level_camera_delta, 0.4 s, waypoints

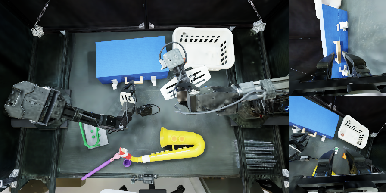R 113 600 211, 0 80 60, 88 -29 38, 28. L -71 788 233, 26 38 89, 4 91 -41, 28. Camera 860, -2 98 22, 100 2 0

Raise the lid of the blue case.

R500500500500500500501 L502505509499500500501
